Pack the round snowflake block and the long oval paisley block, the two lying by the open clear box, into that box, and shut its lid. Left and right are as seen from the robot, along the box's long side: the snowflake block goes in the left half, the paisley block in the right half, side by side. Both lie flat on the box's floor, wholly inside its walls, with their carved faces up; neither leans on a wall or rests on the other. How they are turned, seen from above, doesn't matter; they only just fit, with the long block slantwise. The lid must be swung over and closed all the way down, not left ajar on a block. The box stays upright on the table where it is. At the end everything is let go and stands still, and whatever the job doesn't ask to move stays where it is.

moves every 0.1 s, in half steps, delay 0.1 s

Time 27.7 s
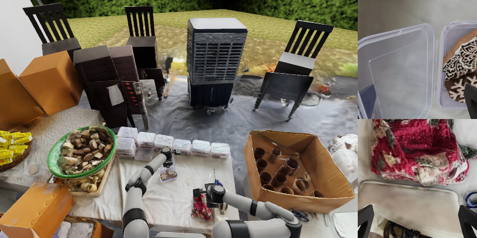C546 R544774346498600498500502600089e601688294 L474785414501600501531500405089e443708336

L499460459
L502468453
L505474450
L508486443
L512498434
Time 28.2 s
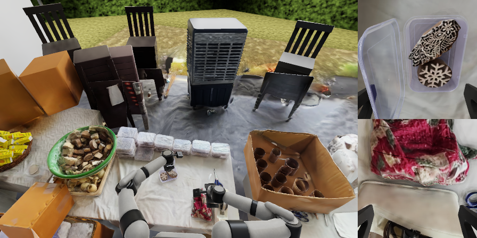C546 R544774346498600498500502600089e601688294 L477776401501600501531501405089e434706333

L513518430
L511534429
L509556430496496500500
L507564438
L504564452
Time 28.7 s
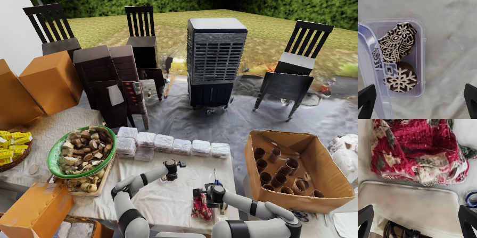C546 R544774346498600498500502600089e601688294 L483783386501600503531502405089e429711329

L502562464
L499546480
L499536487
L500526494
L498524495e504504500
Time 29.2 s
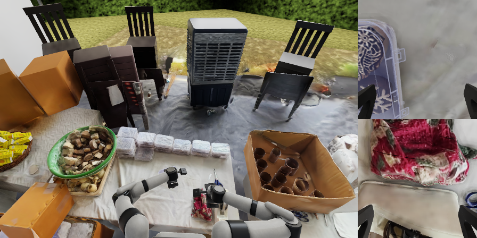C546 R544774346498600498500502600089e601688294 L483794381501600501532501405089e429719327

L497514497e504498501
L500506496
L501504498
L500504496
L500504496
L500504496
L499504497
L500504496
L499504497
L499504497
L500502496
L501502496
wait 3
L501476498
L499452497
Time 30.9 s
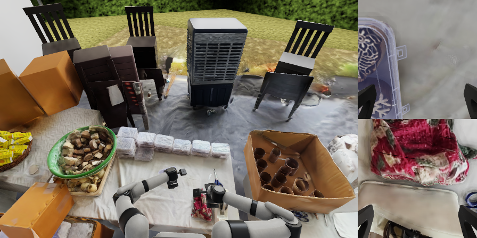C546 R544774346498600498500502600089e601688294 L483795381501600501532501405089e429717328

L502420490
L500394496
L503406493
L500426489
L496458494
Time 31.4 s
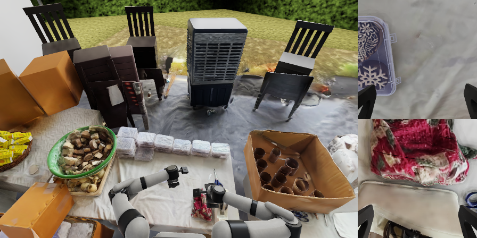C546 R544774346498600498500502600089e601688294 L485777376501600501531500405089e427709328

L495482502
L493490506
L493490506
L493490506
L493490506
L496492505
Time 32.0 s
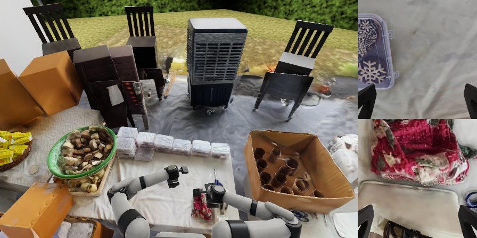C546 R544774346498600498500502600089e601688294 L485775376501600501532501405089e426708328

L499496504
hold
hold
hold
hold
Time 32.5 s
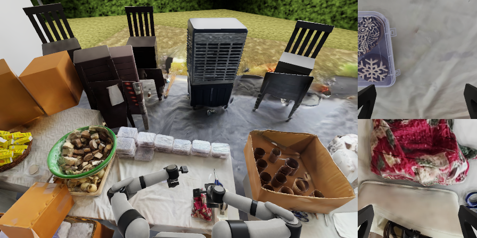C546 R544774346498600498500502600089e601688294 L485775376501600501532501405089e426707328

hold
hold
hold
hold
hold
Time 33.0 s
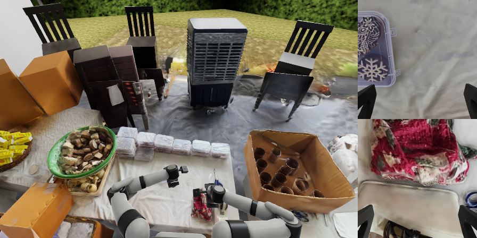C546 R544774346498600498500502600089e601688294 L485775376501600501532501405089e426707328

hold
hold
hold
hold
hold
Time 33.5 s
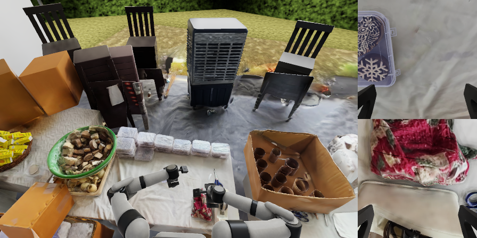C546 R544774346498600498500502600089e601688294 L485775376501600501532501405089e426707328

done
